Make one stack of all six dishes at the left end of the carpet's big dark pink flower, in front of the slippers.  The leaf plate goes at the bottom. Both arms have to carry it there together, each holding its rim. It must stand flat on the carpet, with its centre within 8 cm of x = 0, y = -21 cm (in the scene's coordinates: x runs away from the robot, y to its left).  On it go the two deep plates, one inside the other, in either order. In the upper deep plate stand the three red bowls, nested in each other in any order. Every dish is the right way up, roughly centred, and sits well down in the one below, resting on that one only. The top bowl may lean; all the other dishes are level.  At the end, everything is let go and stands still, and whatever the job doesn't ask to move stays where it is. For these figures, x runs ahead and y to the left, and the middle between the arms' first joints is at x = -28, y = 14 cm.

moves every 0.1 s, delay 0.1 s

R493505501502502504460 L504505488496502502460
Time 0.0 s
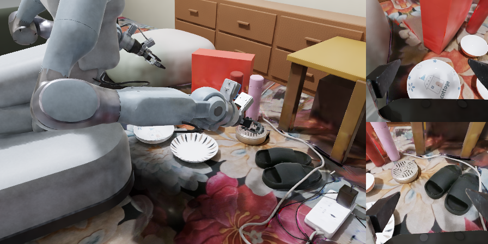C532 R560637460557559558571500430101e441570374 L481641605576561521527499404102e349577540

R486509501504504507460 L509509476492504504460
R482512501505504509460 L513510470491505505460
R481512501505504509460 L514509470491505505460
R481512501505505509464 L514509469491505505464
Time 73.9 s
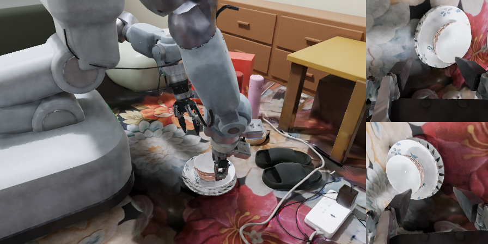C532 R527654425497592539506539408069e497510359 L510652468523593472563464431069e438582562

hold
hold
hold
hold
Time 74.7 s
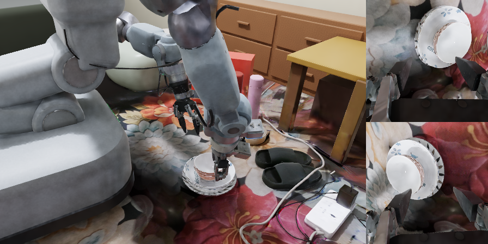C532 R527654425497592539506539408069e497510359 L510652468523593472563464431069e438581562

done
